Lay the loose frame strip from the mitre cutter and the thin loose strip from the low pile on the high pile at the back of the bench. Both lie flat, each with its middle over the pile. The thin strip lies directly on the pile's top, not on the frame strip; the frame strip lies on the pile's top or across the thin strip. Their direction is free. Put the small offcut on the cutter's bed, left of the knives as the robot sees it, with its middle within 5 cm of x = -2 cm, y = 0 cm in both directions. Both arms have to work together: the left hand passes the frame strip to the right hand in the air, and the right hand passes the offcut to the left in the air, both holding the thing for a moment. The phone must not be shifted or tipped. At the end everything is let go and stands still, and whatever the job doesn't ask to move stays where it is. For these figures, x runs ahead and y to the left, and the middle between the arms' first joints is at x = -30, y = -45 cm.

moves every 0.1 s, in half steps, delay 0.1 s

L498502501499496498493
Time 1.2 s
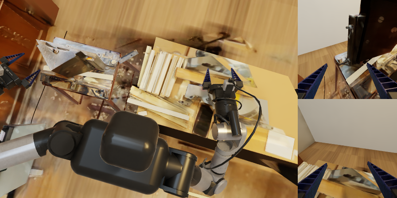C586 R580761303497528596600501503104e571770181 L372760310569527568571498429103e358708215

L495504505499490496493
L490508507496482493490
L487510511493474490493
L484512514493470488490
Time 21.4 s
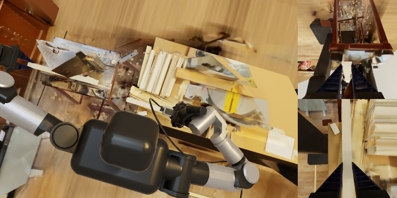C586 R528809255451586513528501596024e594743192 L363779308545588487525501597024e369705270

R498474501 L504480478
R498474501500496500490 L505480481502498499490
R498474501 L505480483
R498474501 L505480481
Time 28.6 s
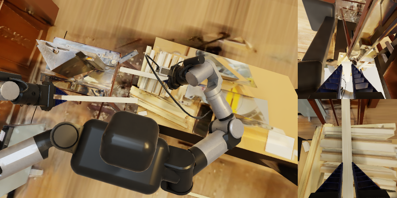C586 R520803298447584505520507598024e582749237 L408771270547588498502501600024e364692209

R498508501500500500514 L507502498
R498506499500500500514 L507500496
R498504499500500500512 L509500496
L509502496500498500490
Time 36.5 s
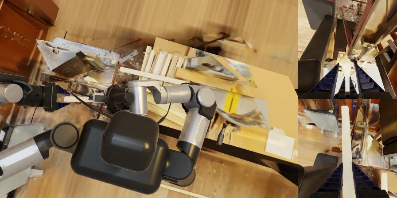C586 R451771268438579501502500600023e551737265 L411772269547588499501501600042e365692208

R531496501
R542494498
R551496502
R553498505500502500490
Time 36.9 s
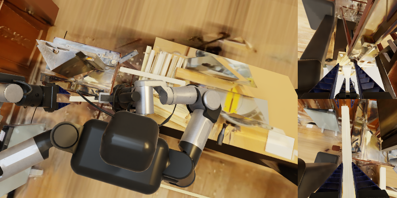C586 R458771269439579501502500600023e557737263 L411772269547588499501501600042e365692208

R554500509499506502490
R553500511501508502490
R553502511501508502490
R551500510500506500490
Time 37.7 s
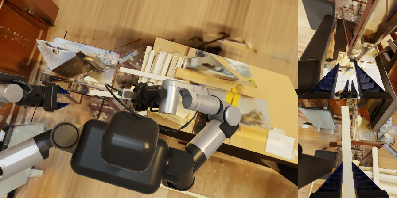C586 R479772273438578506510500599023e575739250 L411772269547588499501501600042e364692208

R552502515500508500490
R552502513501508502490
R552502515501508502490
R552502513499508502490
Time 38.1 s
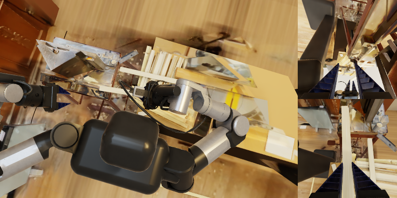C586 R491772275438578510516500599023e584738241 L411772269547588499501501600042e365692208

R550504514499508502490
R549508516500508500490
R536520519
R525530522499504502490
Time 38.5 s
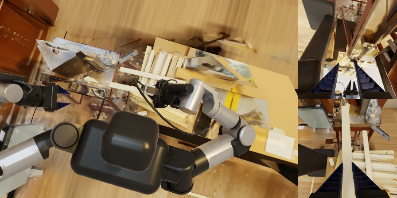C586 R501774278439578513520500598023e589738233 L411772269547588499501501600042e365692208

R517542521
R512548522
R506550523
R506550523
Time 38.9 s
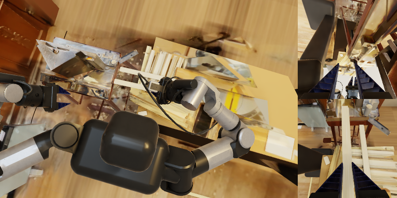C586 R505781282438578513521500598023e589741230 L411772269547588499501501600042e365692208

R506552523
R506552523
R505550520
R501544517
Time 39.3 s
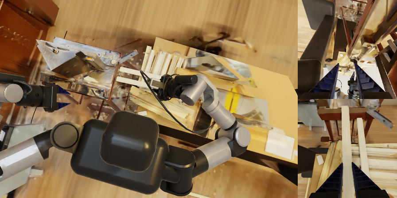C586 R506792287438578513521500598023e587747229 L411772269547588499501501600042e365692208

R501532513
R497524510
R495522509
R494520507
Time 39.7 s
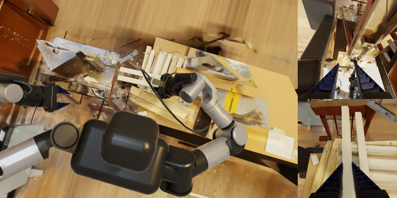C586 R506799289438578513522501598023e586749229 L411772269547588499501501600042e365692208

R496518505
R497514503
R497510503
R497510503
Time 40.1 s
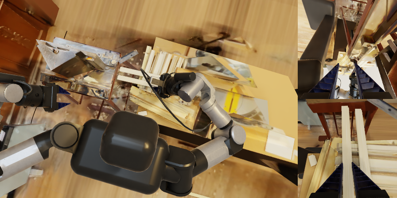C586 R506802290438578513522501598023e585751229 L411772269547588499501501600042e365692208

R495512505
R495512503
R497506503502500501514
R499502502502500501514
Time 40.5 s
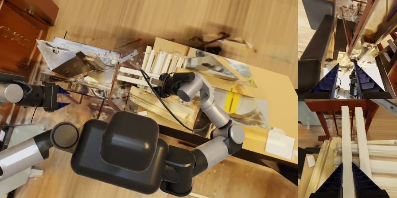C586 R505804290438578513522501598023e584752229 L411772269547588499501501600042e365692208

R498500501500500500512
hold
hold
hold
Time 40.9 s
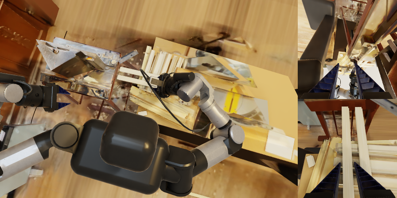C586 R505804290438577513522500598036e584752229 L411772269547588499501501600042e365692208

hold
R500492500
R501484498
R500472492501498498500
R498466485501496496500
R493470473502492494500
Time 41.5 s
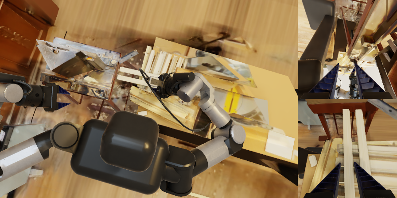C586 R505801289439578513521501598036e585751230 L411772269547588499501501600042e365692208

R491478464500488492500
R488492455499484489500
R486500448499482487500
R486504446500480485500
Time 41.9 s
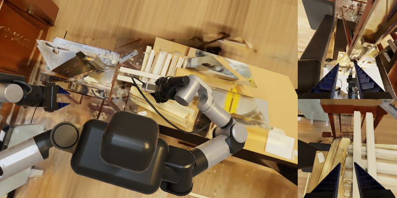C586 R503797282443582508513500599036e585748232 L411772269547588499501501600042e365692208

R484504446499480487500
R484508448499482487500
R485512450499484489500
R486520454500488492500
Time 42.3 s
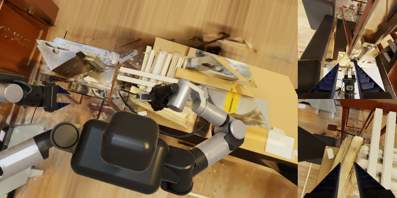C586 R500799271451587500500500600036e584748234 L411772269547588499501501600042e365692208

R487528457500492494500
R487534457499492496500
R489538459499494498500
R488536461499496498500
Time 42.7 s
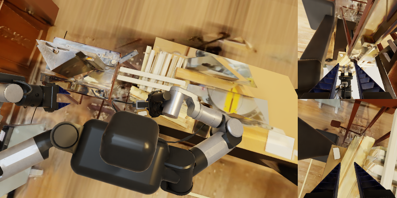C586 R498805264455589498494499600036e582750234 L411772269547588499501501600042e365692208

R489530466
R492524471498496499500
R494520477
R493516481500496500500
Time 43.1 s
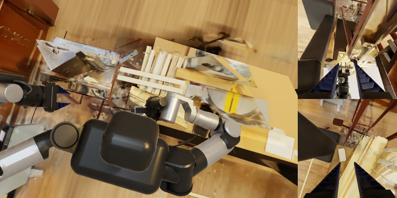C586 R497811258456590497493500600036e581754232 L411772269547588499501501600042e365692208

R494512484
R494510486
R495508488
R495508488498498499500
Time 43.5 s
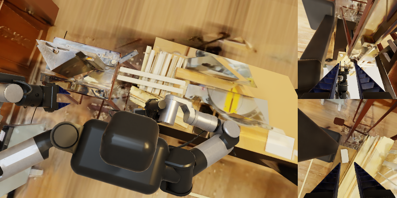C586 R496813255457590496491500600036e581755230 L411772269547588499501501600042e364692208

R495510488
R498508491
R499504496
hold
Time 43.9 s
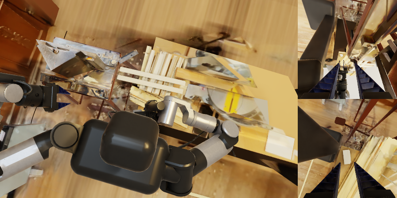C586 R496815254457590495490501600036e581756230 L411772269547588499501501600042e364692208

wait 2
R496510499
R494520498
R492534498
R490542497
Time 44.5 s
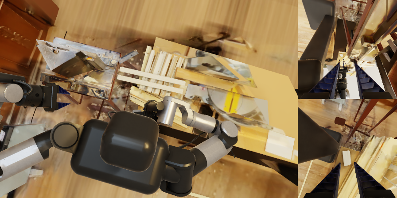C586 R495818254457590496490500600036e580758229 L411772269547588499501501600042e364692208

R493544496
R497540497
R499530498
R499522498
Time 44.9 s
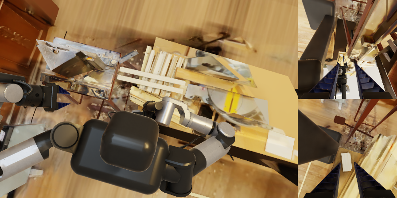C586 R493825254457590495490501600036e578761227 L411772269547588499501501600042e364692208

R502512499501500498464
R504506501501500498464
R502502499500500500478
R501500498500500500478
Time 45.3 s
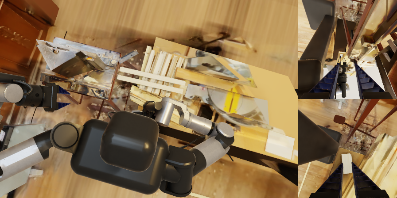C586 R493827254457590496490500600023e578762227 L411772269547588499501501600042e364692208

R502500499500500500478
R502492499
R502484501
R501458504
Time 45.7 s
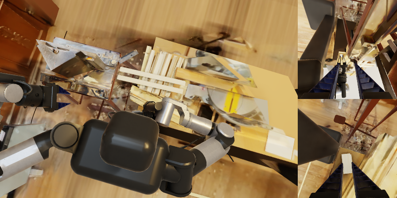C586 R493827253457590495490501600023e578761227 L411772269547588499501501600042e364692208

R500438506
R499444510
R500458508
R501478504
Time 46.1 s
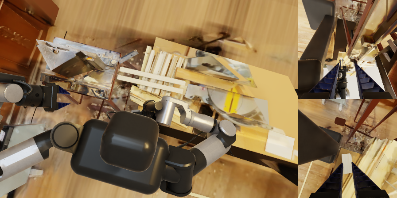C586 R493817254457590495490501600023e579758230 L411772269547588499501501600042e364692208

R501492502
hold
hold
hold
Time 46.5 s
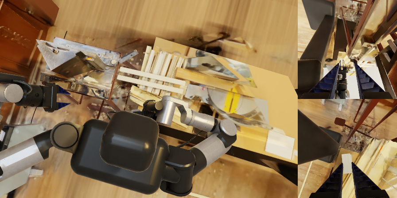C586 R494815254457590495490500600023e579757232 L411772269547588499501501600042e364692208

hold
Re508476517
Re515450534
Re516438540
Re511436541
Re511428543
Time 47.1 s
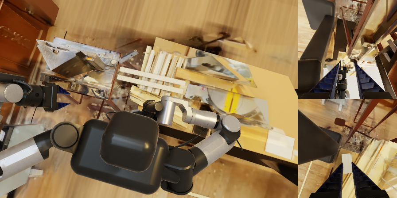C586 R493815254457590496490500599023e581749236 L411772269547588499501501600042e364692208

Re508420546
R504500501e503414547
R506500502e498412545
R506500502e492410543
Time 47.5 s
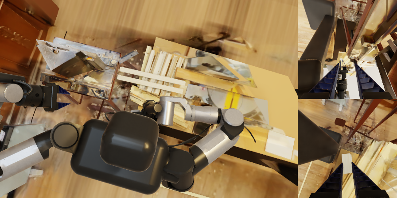C586 R493815254457590495489500599023e582738243 L411772269547588499501501600042e364692208

R508500502e488416540
R508500502
R506500502
hold
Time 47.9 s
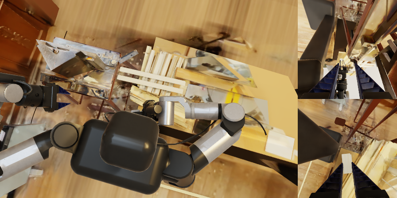C586 R493815254457590495489500599023e581729247 L411772269547588499501501600042e364692208

hold
hold
hold
hold
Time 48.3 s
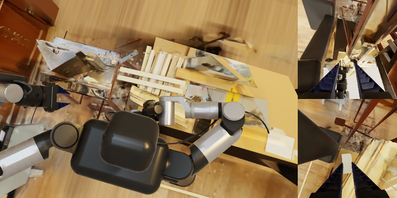C586 R493815254457590496490500599023e581727248 L411772269547588499501501600042e364692208

hold
hold
hold
hold
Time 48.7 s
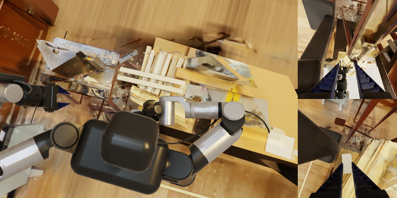C586 R493815254457590496490500600023e581726249 L411772269547588499501501600042e364692208

R488490505
R477478508499500502490
R451454517500502506490
R433438523500504508490
R420426527501502511490
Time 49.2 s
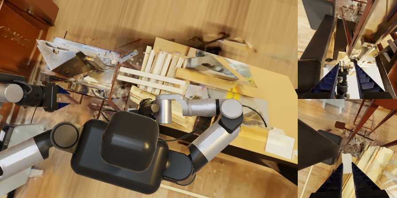C586 R487809255454589495492502600023e577724253 L411772269547588499501501600042e364692208

R419422529503504511490
R416420530503504511490
R415420528501502511490
R417420528501504511490
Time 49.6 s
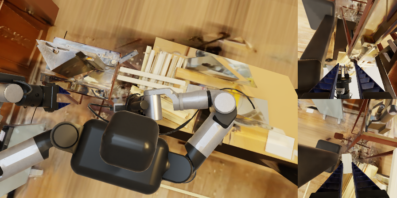C586 R470793260447585496494501600023e568719260 L411772269547588499501501600042e364692208

R417422528501504511490
R424436524502504509490
R433450523502504507490
R441470517500502506490
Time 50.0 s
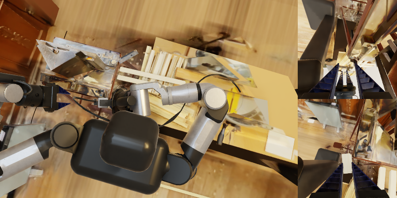C586 R454779264442581498497501600023e557714266 L411772269547588499501501600042e364692208

R442482515
R442490513499502504490
R440494512500502506490
R442498513500504506490
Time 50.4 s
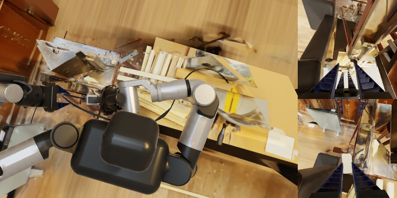C586 R442776267439579498498501600023e547713269 L411772269547588499501501600042e364692208

R443498511
R442498513501502504490
R440498512500502506490
R445496509
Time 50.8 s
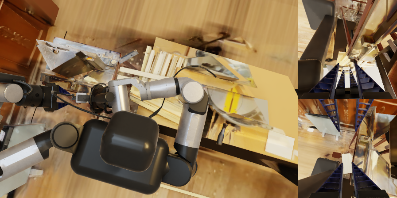C586 R430775269436577499500501600023e538714271 L411772269547588499501501600042e364692208

R452494507
R465492507
R472494504
R475494501
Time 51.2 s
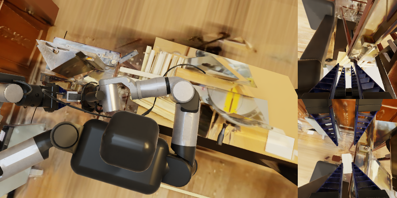C586 R422774270435576499500502600023e530714271 L411772269547588499501501600042e364692208

R477494500501500502490e480478498
R481494501e484474498
R487496502
R491498502
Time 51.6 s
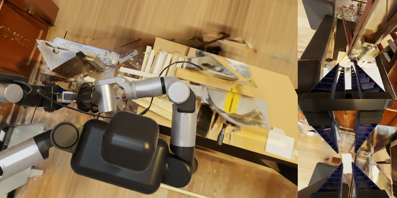C586 R418773270434575499500501600023e526711271 L411772269547588499501501600042e364692208

R489498501
R487496501
R486496498e482482497
R492496500e488482497
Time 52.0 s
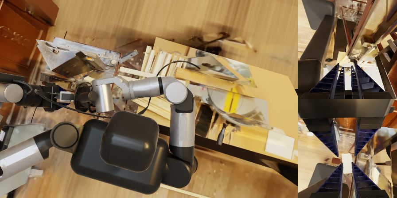C586 R416772269434575499500501600023e524711271 L411772269547588499501501600042e364692208

R497500503
hold
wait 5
L501500498500494500500
L502502499500488500500
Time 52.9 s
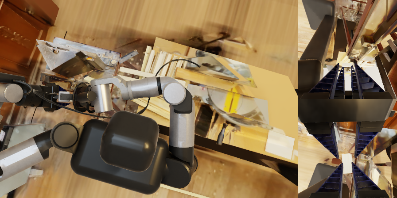C586 R415772269434575499500501600023e523709270 L411771269547588499500501600042e365692208

L501502498499490502460
L499502498499496502460
L498500499502500501471
L501500498500500500478
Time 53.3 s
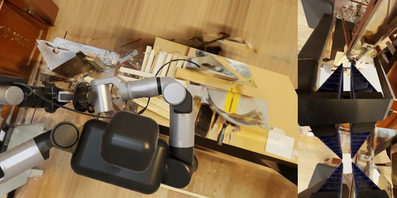C586 R415772269434575499500501600023e523709270 L411772269546589502495501600023e366691206

L501500498500500500478
L500500500500500500478
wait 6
R499500502500502500521
R499500502500502500521
R500500500500500500518
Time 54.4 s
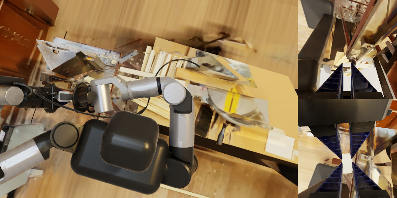C586 R415772270434575500501501600033e523709270 L411772269546589502495500600023e366691206

hold
hold
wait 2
R502498499 L496500499
R506498500 L494500500
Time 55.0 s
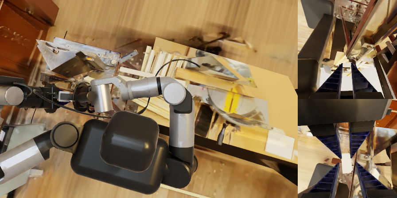C586 R415772270434576500501501600043e523709270 L411772269547588502495500600023e366691206

R517500499 L487500501
R523500498 L481500501
R525502499 L477500506
R527502499 L478500512
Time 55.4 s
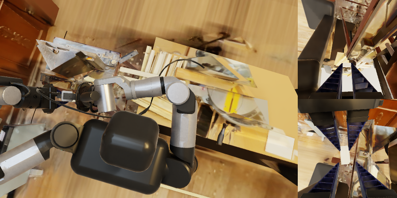C586 R418772270434575500501501600043e527708270 L408772268546589502495501600023e366691206

R528500498 L479500517501500496490
R527498499e525488499 L482502520
R526496497e523486498 L481502524501500496490
R527496499 L483500524501500496490
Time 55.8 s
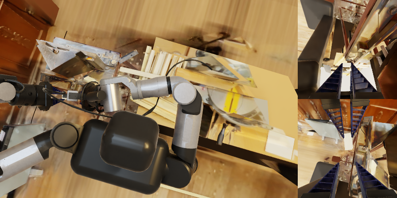C586 R423772270434575500501501600043e531707270 L405772271548588502495501600023e364692207

R521496498 L482502526501500496490
R517496499 L483502524499500496490
R516496496 L483502524499500496490
R513498498 L482502526501500496490
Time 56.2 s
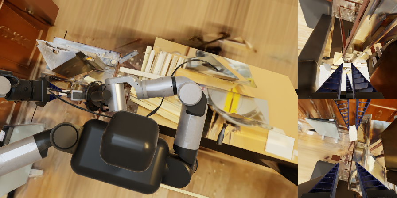C586 R428770271434575500501501600043e536706270 L401772276551586501496501600023e362694213

R511500497 L482500526501500496490
R509500498 L482500526501500496490
R509498498 L482502526501500496490
R509498498 L483502524501500496490
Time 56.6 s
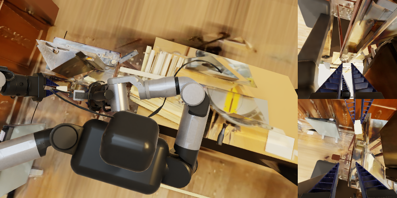C586 R430770271434575500501501600043e538706270 L397773281553585502496501600023e360695218

R509498496 L483502524501500496490
R509500496 L483502524501500496490
R509500498 L482502526501500496490
R509500498 L482500526501500496490
